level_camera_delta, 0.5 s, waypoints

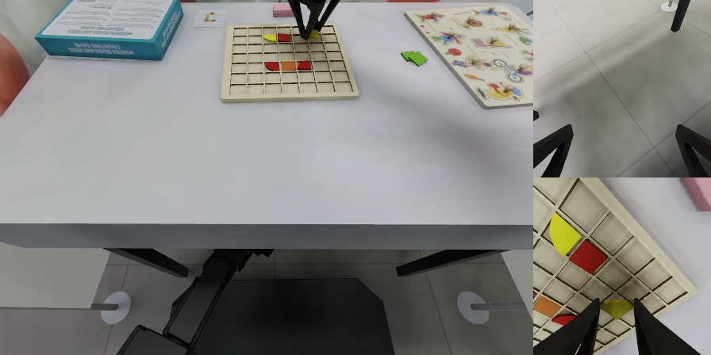R 79 240 448, 1 100 -1, 70 0 72, 33. L -19 651 227, 37 63 68, 83 12 -55, 99. Base. Camera 274, -1 87 49, 100 1 0

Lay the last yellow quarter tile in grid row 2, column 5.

R485502503500497501494 L500500500 B500500500
